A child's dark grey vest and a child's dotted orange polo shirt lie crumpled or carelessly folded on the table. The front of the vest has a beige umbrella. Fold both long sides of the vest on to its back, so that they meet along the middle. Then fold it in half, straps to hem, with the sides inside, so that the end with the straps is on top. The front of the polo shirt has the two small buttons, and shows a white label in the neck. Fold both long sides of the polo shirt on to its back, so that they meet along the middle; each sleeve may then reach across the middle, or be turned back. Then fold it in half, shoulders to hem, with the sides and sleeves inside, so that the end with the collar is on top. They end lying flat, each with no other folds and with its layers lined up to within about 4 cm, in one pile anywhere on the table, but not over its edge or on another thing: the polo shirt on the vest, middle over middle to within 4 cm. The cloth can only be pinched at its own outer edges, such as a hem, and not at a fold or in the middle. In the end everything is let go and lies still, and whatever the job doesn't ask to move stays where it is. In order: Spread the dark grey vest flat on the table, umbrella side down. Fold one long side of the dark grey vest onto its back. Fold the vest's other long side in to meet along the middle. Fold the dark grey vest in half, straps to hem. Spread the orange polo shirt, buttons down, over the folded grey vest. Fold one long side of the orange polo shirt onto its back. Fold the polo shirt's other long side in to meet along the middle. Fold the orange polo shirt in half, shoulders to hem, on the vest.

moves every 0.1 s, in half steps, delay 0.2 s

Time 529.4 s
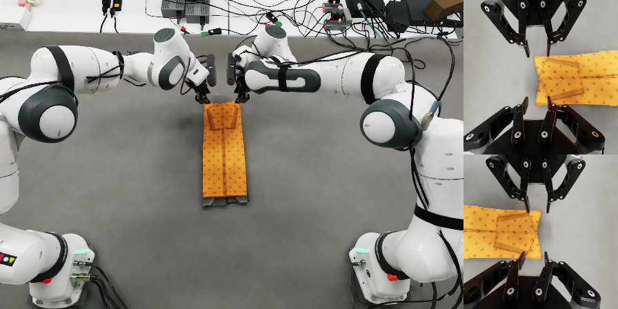C568 R513748411471596498495501600049e602639327 L482748410532595501505500400049e397633324

hold
hold
hold
hold
hold
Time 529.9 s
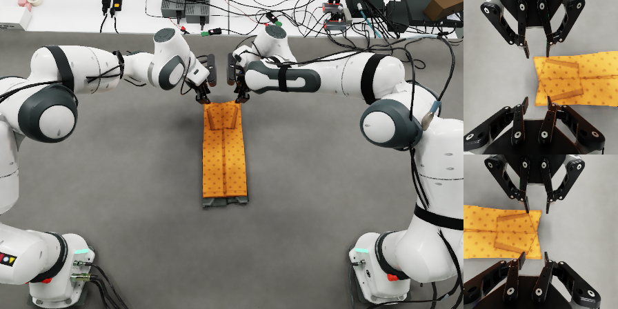C568 R512748411471596498495501600049e602639327 L483748410532595501505500400049e397633324

R500512506 L497510501
R500520511 L497518503
R501528513 L495524507
R498530516 L498528510
R495528517 L500526511
R491528516 L502526512
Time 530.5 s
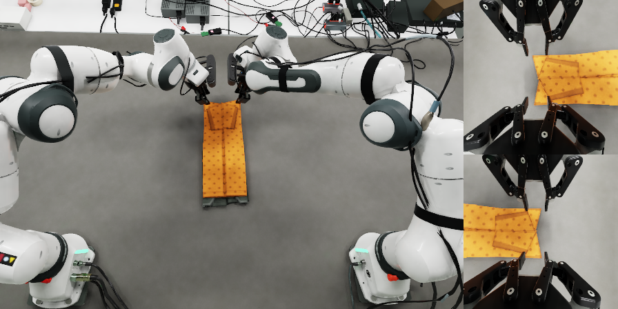C568 R514750412472596498496501600049e602640327 L482750410532595501505499400049e396633324

R489526517 L505526513
R489526517 L507526516
R489526517 L508526516
R488520519 L508522518
